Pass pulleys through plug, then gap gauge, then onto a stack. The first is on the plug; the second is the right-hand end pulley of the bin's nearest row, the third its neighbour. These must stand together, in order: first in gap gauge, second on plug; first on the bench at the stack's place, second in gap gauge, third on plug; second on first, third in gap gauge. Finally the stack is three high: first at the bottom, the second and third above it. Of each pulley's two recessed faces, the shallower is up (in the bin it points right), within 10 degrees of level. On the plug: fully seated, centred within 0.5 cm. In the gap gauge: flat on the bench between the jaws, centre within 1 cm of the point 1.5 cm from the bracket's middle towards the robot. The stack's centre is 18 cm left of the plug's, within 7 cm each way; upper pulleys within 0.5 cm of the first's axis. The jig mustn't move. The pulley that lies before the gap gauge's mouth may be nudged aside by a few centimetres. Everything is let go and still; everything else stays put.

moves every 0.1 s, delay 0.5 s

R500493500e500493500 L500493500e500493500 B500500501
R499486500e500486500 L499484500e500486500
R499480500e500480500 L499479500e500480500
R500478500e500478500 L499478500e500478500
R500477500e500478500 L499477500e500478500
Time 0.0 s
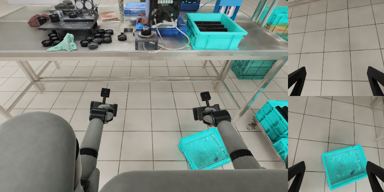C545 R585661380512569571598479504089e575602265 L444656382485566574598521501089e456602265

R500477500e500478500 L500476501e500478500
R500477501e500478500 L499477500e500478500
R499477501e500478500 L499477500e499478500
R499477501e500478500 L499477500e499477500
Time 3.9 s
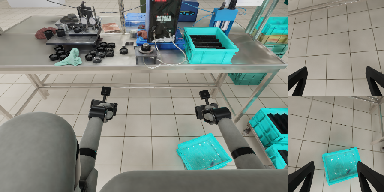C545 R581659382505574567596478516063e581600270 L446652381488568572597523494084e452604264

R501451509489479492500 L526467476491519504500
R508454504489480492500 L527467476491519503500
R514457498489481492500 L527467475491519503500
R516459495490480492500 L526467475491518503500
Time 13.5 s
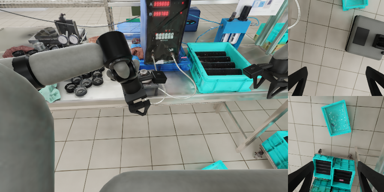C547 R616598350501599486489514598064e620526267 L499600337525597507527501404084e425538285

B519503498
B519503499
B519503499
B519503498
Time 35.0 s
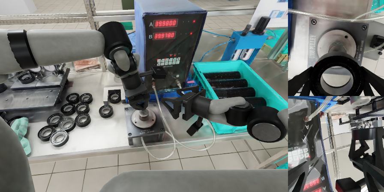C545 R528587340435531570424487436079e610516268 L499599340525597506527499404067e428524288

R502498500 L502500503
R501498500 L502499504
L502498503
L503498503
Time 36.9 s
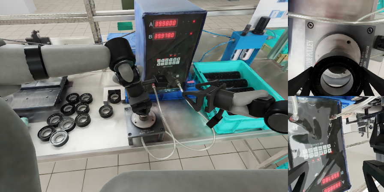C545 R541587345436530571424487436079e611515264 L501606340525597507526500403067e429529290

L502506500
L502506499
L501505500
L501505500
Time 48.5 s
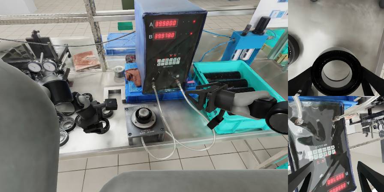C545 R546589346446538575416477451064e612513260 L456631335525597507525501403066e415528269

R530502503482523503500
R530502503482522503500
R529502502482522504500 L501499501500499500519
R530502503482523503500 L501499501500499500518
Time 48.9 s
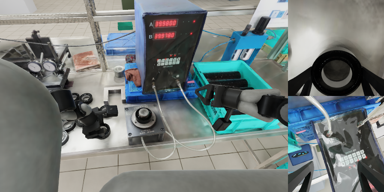C545 R559591347469556576408464489064e612510254 L456637333525597506525500403066e415531270

R533503503481523503500 L500500499500500500515
R531503502481522503500
R530503502482522503500 L499493500
R527505502481522504500 L499486500
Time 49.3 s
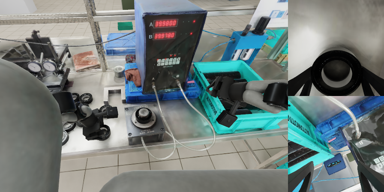C545 R569593348485572568412460524064e612508251 L456638333525597507525500403069e415532270

R526506501480522504500 L501473499
R526507501480521504500 L503461499
R525507501481521504500 L514454500
R526507501481522504500 L525452501
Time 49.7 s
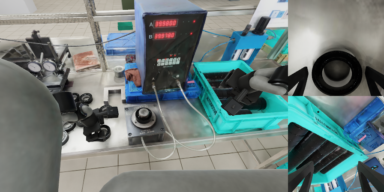C545 R583594349502587549428467562064e612507253 L457638333525596507525500403083e415531270

R525507501480522504500 L536451501
R526506502481522504500 L538451502
R523511501484518504500 L542456505
R522515500486515503500 L548461504
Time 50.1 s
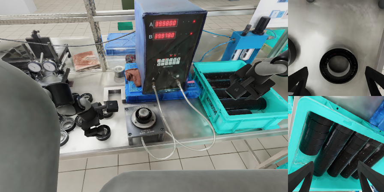C545 R595596349507597522454484587064e612509259 L458625335524597508525502403083e415525268

R519524499490509502500 L553472505
R517529500495505501500 L557480506
R513531499 L559488507
R511529500 L558492506e526525544
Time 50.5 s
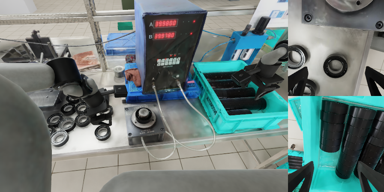C545 R608599350503600493485507599064e611514269 L473606336524597508527501404083e418520271

R505522501e503514505 L536503504499500500500e518522529
R500517500e503512503 L517514498
R499514498 L502519495
R500513497 L498515499
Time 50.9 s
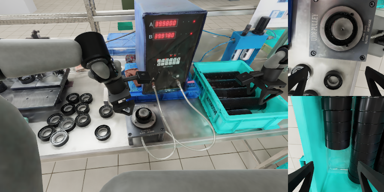C545 R615608349501599486494514599064e611519273 L492598338525597507525501403083e423523281

R500507500 L499509499
R500504500 L499506500
R501502500 L500502501
hold
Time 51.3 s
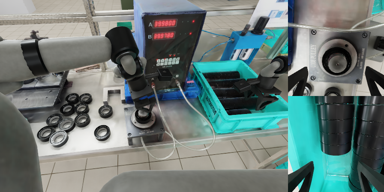C545 R615616349501599485492515599064e611523276 L502601340525597507525500403083e428529290

hold
hold
R500505501 L500508499
R499510501 L499515499
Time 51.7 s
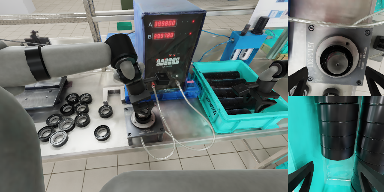C545 R615618349500599486492514599064e611525276 L501603340525597507526500403083e428531290

R498515500 L498521498
R497516500 L499522499
R498515499 L500520500
R498513499 L501518500
R499511499 L501514500
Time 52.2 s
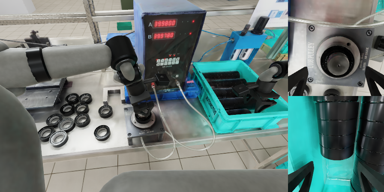C545 R616620349501599486492514599064e611526276 L501606340525597507526501403083e428532290

R500510499 L501512499
R500507500 L501508499
R499504500 L500505500
R499502499500500500488 L500501501500501500475
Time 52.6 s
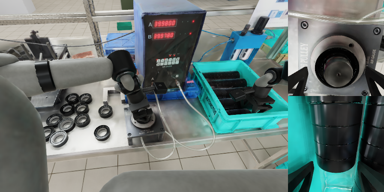C545 R615626348501599486492514599064e611528278 L500614340525597507526500403083e428536290

R499501499500500500488 L500499500500501500475
R500501500500500500489 L501498499500500500485
R500500500500500500490 L500498500500500500492
R499501499500500500490 L500498500500500500492
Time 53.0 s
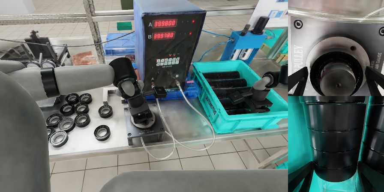C545 R615629348501599486492514599064e611530278 L500618340525597507526500403083e428539291

R499501499 L501498499500500500492
R500496500 L501494499
R501492501 L500489500
R501483503 L498479500
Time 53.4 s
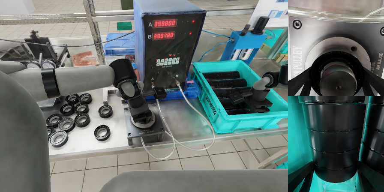C545 R615629348501599486492514599063e611530278 L500619340524597507525500403067e428538291

R500476504 L501468500
R500464505 L500463502
R500457506 L498465502
R498447507 L477479511
R495440506 L456493520
R495442506 L442501529
R495449506 L439504530
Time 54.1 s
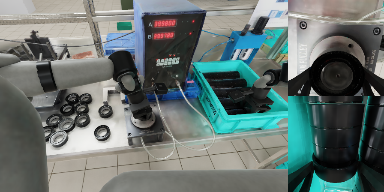C545 R615624349501599486492514599063e611527277 L501610340524597507525500403067e428534290

R497465504 L451506530500501500490
R498475502 L459511531
R499485501 L470519534500504500490e502517509
R499489501 L478524536500505500490
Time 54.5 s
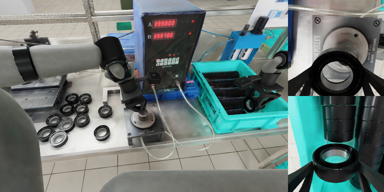C545 R614605350501599486491514599063e611520274 L489605347526596506524500403067e425528286

R499492501 L489529534499507500490
R499492501 L492529533498507499490
R499492501 L496523523499505499490
R499492501 L500520510
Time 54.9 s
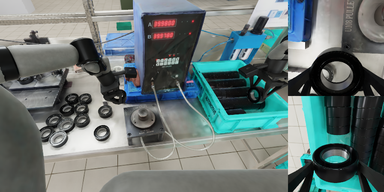C545 R613597351502599486491514599063e611516272 L468611362524597507522502402067e424530285

R499492502 L504515502
R500495501 L505512502
R500498500 L500508501
L499504502
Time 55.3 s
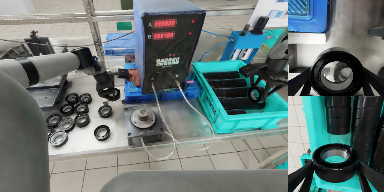C545 R613597351501599486492514599063e611516272 L463622373524597504516500401067e427537290

L500500503
L500498504
L500497503
L500498503
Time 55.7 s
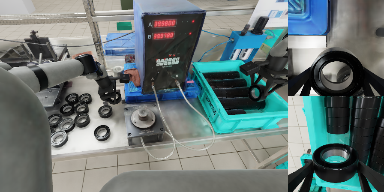C545 R613595352501599486492514599063e611515272 L465628372525597502514498401067e429542292

L500498502
L500497503
L500498502
L500498501
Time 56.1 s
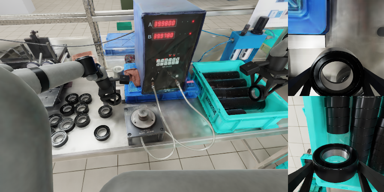C545 R613595351501599486492514599063e611515272 L465628372525597502514499401067e430542293

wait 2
L499501500
L499504500
L497510499
L496514499500499500490
L497514498
L498509498
L500503502
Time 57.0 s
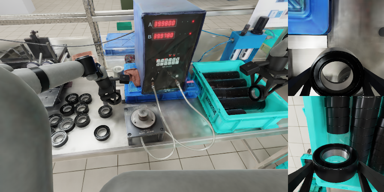C545 R613595351501599486492514599063e611515272 L465628373525597503514500401067e430543293

L500499506
L499499509
L500500511
L500502512
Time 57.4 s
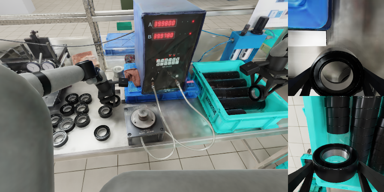C545 R613595351501599486492514599063e611515272 L464634372525597503515499401067e430545293

L501504511
Re496495502 L501507510
Re496495503 L501510509
R494496503503496499490 L501512507
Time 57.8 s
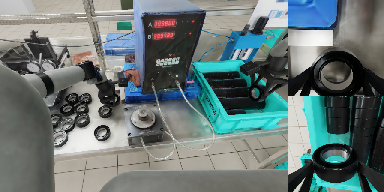C545 R613595351501599486492514599063e611515272 L462634377525597505515501401067e432546295

R483496505505492499490 L502511507
R470493506510486498490 L503506506
R463492507514483496490 L503504503
R458491507516481496490 L503501501
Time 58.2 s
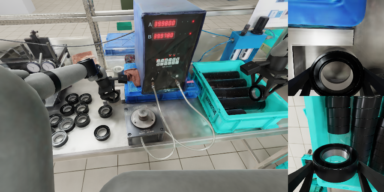C545 R615595350501599485494515599063e611514271 L461635383525597506515502401067e437549298

R460489508516481496490
R461490507516482496490 L501500498499500500514
R460491506516482496490 L501500498499500500510
R458493503516482496490 L501500498499500500508
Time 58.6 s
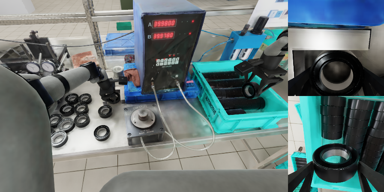C545 R602593354504600499476502597063e610512269 L462639385525597505515501401067e441552300

R457494501516482496490 L501500498
R456497496516482496490 L501494498
R454499494516481496490 L501488499
R452500490516481497490 L500475499
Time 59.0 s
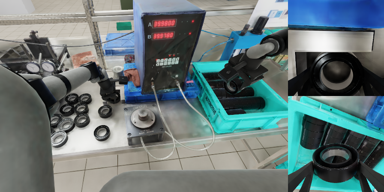C545 R584589357506597523450483585063e610509265 L462639386525597505515501401075e441552301

R452500490516481497490 L498464499
R448501489515480497490e499506509 L495454490498496500513
R447501489515480496490e497508514 L497448480496494500513
R447504487515481497490 L498445474495494500509
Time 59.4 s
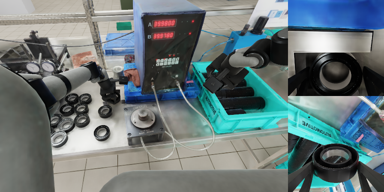C545 R566588356502589546429469563063e609508264 L463638385525597504514500401075e440551300

R448507484514481497490 L497444474496494500500
R446505485515480497490 L498444473495493500500
R446503486515479497490 L500445472495493500500
R445504485514479497490 L504448470494492500500e488471481
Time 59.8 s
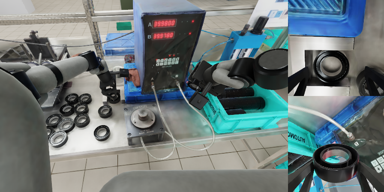C545 R546586354492575565414462533063e609510266 L465622381526597502517497402087e435542297

R446504486515480496490 L508451468493491499500e491474483
R448506486515480496490 L515456465491490498500
R449507485515480495490 L518460461490489499500
R449507485515480495490 L522463461490488499500
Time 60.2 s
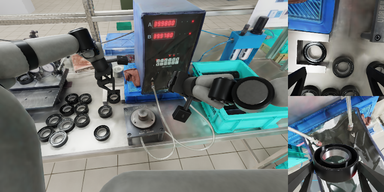C545 R523587348473559577407463496063e604514277 L466599369526596496527489404088e428527290

R449506485515480495490 L523466462489488499500
R455506486513482496490 L514484475493492500500
R461506487511485496490 L507499486498497500500
R475507491507490497490 L502506493
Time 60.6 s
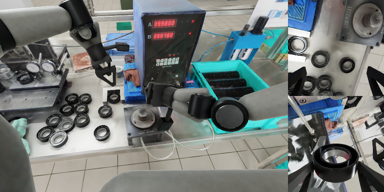C545 R504587344456544578410470467063e597518287 L472584357529595489538478410088e426519285

R484507492505493497490 L499509494
R495507496502496498490 L497505498
R500507497 L498501498e501495498
R502506498 L498499499e501494498
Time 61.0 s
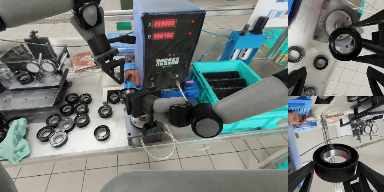C545 R485587340440531574420483442063e588522295 L479576346531594484547470417088e427515284

R502506498 L498499500
R502506498 L497498502
R502505498 L498498501
R501503498 L498499501
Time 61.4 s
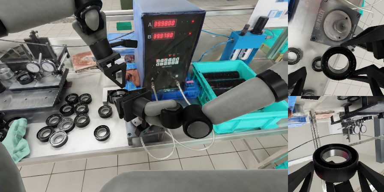C545 R481587339436529571423486437063e584523298 L480579344532593482547468418088e426516284

hold
hold
hold
hold
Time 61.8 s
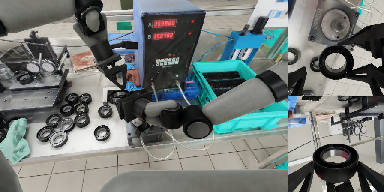C545 R481589338436530571423486437063e584523298 L480579344531593482547468418088e426515283

hold
hold
hold
L501508496
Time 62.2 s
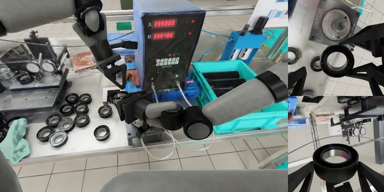C545 R481589338436530571424487437063e584524298 L479579344531593483548469418088e426516283

L502518493499499500500
L502524490
L505525487
L504521489
L503517492
L502510495e501498499
L502506495e502495499
L501501498500501500470
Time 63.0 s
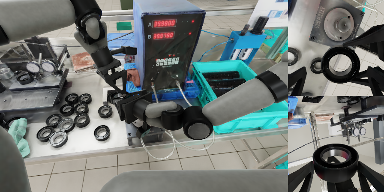C545 R481589338436530571424487437063e584523298 L479586342531593484549469418088e425518283

R502498502 L501499500500500500470
R502498502 L501498500500500500481
L500499500500500500492
L500500500500500500492
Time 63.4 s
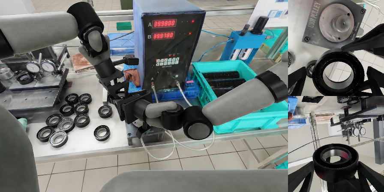C545 R481590337436531570424487436063e584523298 L480592339532593482548468418088e424521283

L499500500500500501492
R500498500500500500518
R500498500500500500518
R504497495500500500514
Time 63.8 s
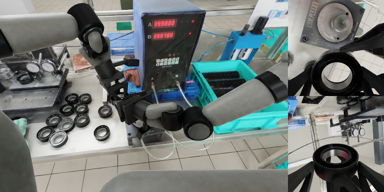C545 R481590337436530570424487436063e584523298 L481592339532593482548468418067e424520283

R509496490
R519491480
R528491473e526488479 Le503492499
R538492484e533488471 L505500500502502500490e503493500
R547497498 L511499501505504500490
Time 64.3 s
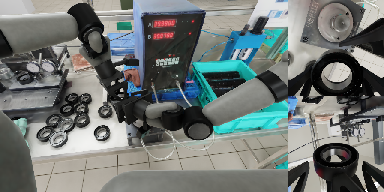C545 R481589337436530570424487436079e585522297 L481592339532593482548468418067e424520283

R557505512500502497500 L522502501510508501490
R557504517 L532506497512512501490
R558504521e528496463 L539508496513514501490
R561506522e527500464 L538510496514513501490
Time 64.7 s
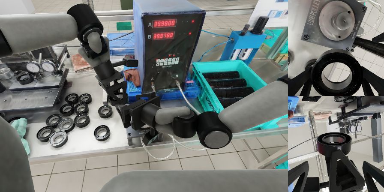C545 R492584329434529570425485436079e593518289 L479593340530594484549470418067e424519283

R561508521 L534511496513512501490
R559508519 L529511496511511501490
R551506517 L518513498506507501490
R543505514 L510514498502504500490
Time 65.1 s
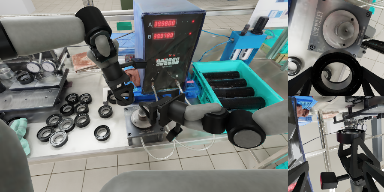C545 R513584336435528570425487435079e603514276 L490594341526597498538488408067e426521285

R529505508 L504513499
R519505505e506504493 L502512499
R508504501e505504496 L502508500
R504505497 L502505500
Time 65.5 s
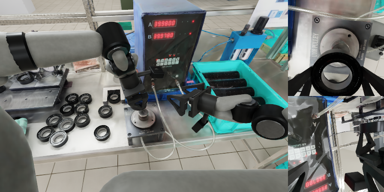C545 R532586343436529571424488436079e608513268 L498599340524597507527500404067e427525287

R500505495 L502502500
R499505495 L502501500
R499505496
R500504496
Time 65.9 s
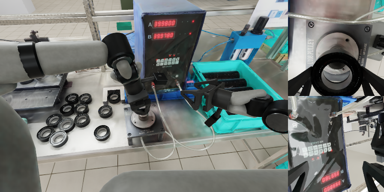C545 R541585347437528572423489437079e610514265 L499604339525597506526500403067e427528289

R500503497
R500501498
hold
hold
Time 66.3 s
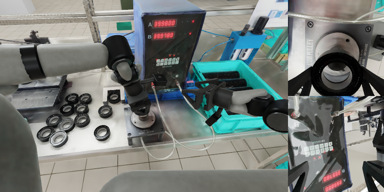C545 R541586346437529572423488437079e610514265 L499604339525597506526500403067e427528289

hold
hold
L501500500
L502501500
